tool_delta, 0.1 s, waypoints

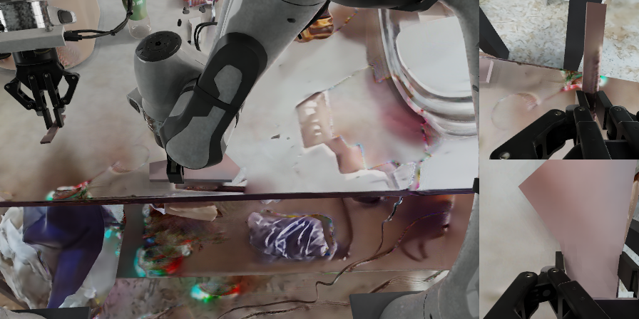R -106 793 486, 0 100 0, 1 0 -100, 57. L -340 676 515, 13 82 -56, -98 0 -21, 16. Camera 833, 2 84 54, 100 -3 0

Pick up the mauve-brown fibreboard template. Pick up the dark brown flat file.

R500500500500500500461 L500500500500499501484
